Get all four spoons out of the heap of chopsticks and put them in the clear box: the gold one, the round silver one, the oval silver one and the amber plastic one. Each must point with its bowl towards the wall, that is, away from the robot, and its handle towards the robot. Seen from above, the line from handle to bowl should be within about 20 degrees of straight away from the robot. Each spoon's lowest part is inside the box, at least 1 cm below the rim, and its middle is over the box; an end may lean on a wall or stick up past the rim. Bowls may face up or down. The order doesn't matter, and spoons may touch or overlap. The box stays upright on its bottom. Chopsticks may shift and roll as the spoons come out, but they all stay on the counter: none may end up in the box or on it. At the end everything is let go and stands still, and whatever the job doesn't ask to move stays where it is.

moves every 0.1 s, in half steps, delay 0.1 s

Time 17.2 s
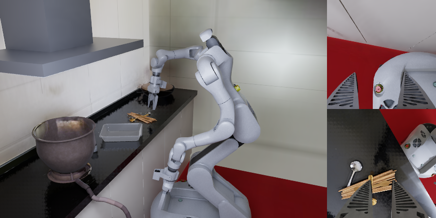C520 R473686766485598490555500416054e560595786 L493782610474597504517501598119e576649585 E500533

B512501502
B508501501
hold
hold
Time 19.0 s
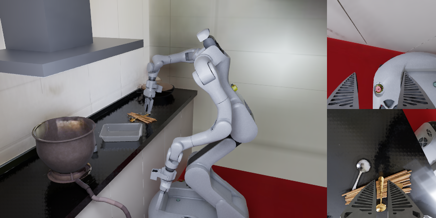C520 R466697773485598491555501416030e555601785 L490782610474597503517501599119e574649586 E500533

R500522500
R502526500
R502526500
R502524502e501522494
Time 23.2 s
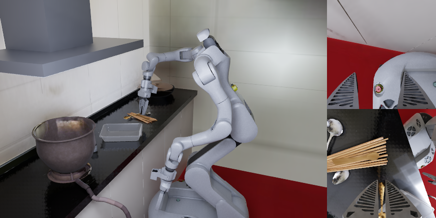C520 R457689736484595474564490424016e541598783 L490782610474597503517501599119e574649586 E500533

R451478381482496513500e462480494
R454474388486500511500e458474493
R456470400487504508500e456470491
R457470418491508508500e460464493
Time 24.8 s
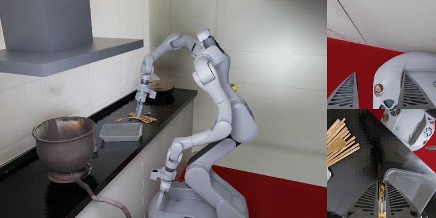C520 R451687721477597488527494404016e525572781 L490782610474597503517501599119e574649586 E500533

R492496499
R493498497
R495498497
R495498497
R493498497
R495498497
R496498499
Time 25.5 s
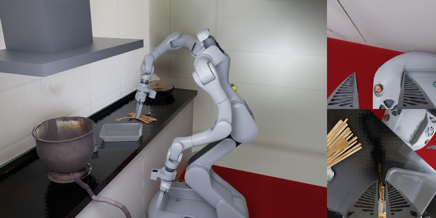C520 R451687721477597488526495404016e524572780 L490782610474597503517501599119e574649586 E500533

hold
R490500492498502502500e498504498
R470500469497506507500e486514492
R449502440494512511500e471528485
R443510415492518512500e459542477
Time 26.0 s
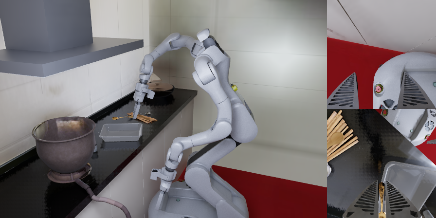C520 R443686715471595487522494403016e521575778 L490782610474597503517501599119e574649586 E500533

R448514397490526510500e452556468
R460518389485532507500e453570462
R482524387484536499500e458580459
R507530397482540491500e464584454
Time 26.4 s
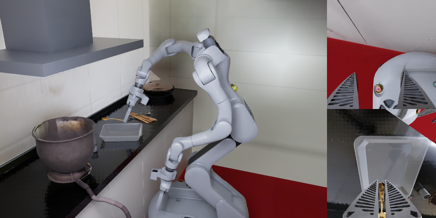C520 R431685693461591486499485401016e513587772 L490782610474597503517501599119e574649586 E500533

R529534410483538487500e476582455
R540532428487534482500e485574458
R545528443489526482500e490558465
R533522466494516489500e496536478
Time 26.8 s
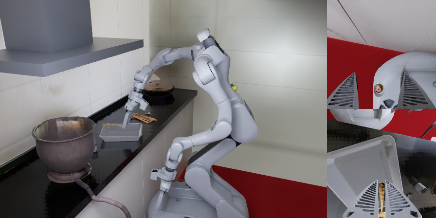C520 R436690679467593486473476407016e508599764 L490782610474597503517501599119e574649586 E500533

R518512487497506494500e499516492
R507504495
hold
hold
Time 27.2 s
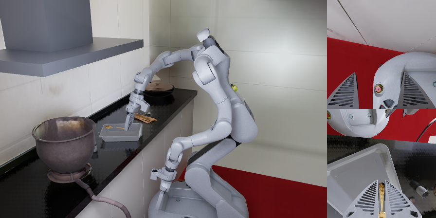C520 R438691677469594486469476408015e508603762 L490782610474597503517501599119e574649586 E500533

hold
R499512496
R499524494
R501524494
R503528495e491492493
R499532494e488490492
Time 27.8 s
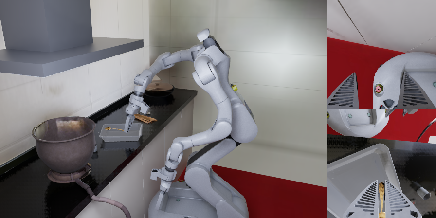C520 R439697676470594485470476408015e508604761 L490782610474597503517501599119e574649586 E500533

R489516496
R493520497
R495526497
R499526496
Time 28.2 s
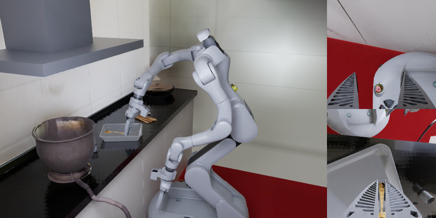C520 R438700675469594485470476408015e506603760 L490782610474597503517501599119e574649586 E500533

R502520498e491494493
R502516500e491490495
R494500499502502502514
R496500501502502502510
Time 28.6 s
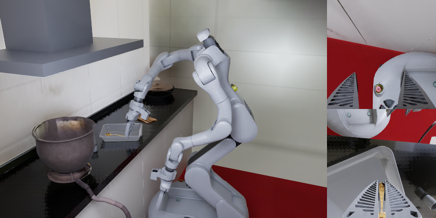C520 R438703674469594486469476408019e506603760 L490782610474597503517501599119e574649586 E500533

R501502504500500502505
R501502504
hold
hold
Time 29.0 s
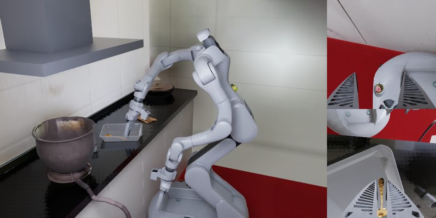C520 R438703675468594486469476408024e506603760 L490782610474597503517501599119e574649586 E500533

R500480500
R498456500
R502422514
R504396524
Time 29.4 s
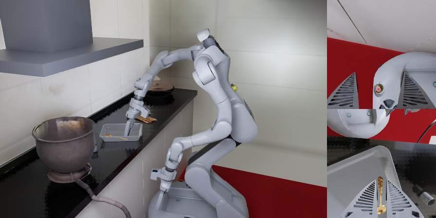C520 R439696675468594486469476408024e506600761 L490782610474597503517501599119e574649586 E500533

R501432518e499452520
R497476509e497474507
R496494503
hold
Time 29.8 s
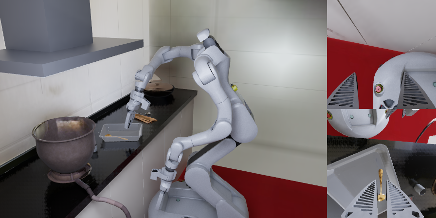C520 R439687678468594486469476408024e506594765 L490782610474597503517501599119e574649586 E500533

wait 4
R498504525504502497500e503494506
R494516592510510490500e516484522
R491526680517518483500e538470544
R500520748521526478500e561462560
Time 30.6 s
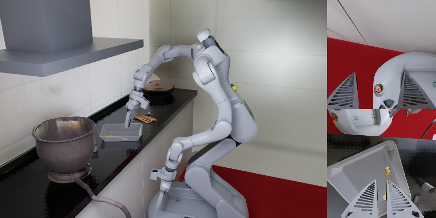C520 R439691695474596493462484409024e511590769 L490782610474597503517501599119e574649586 E500533

R521506776518534475500e578458566
R549492772510536474500e590460562
R568480740500536478500e595468555
R576476692495532481500e588478542
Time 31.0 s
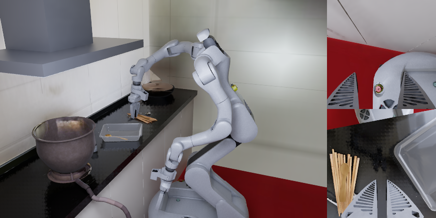C520 R449691747493600504440499420024e525584780 L490782610474597503517501599119e574649586 E500533

R569478638494526487500e570488527
R545484582495516493500e545494516
R518492533498506498500e519498507
R506498511
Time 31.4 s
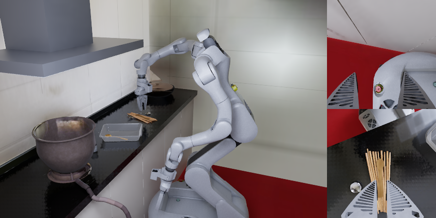C520 R458688765499600500431500428024e536582784 L490782610474597503517501599119e574649586 E500533

R505500503
R502500502
R503502504
R503502504
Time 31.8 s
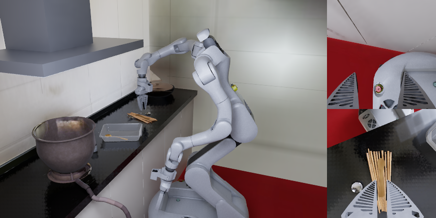C520 R459688766499600500431500428024e536582785 L490782610474597503517501599119e574649586 E500533

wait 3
R502512500
R502524500
R500524500
R500524500
R498528500500500498500e485492496
